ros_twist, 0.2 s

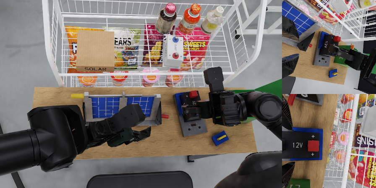R 377 -137 -7, 33 6 -94, 17 -98 0, 78. L 295 68 78, 27 -70 -67, -93 -36 1, 32. Camera 133 204 854, 31 -15 -94, -5 -99 14

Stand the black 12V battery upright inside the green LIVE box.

right_twist: {linear: {x: 0.024, y: -0.004, z: 0.005}, angular: {x: 0.00, y: 0.14, z: -0.08}}
right_gripper: {position: 0.078}
left_twist: {linear: {x: 0.000, y: 0.000, z: 0.000}, angular: {x: 0.00, y: 0.00, z: 0.00}}
left_gripper: {position: 0.032}
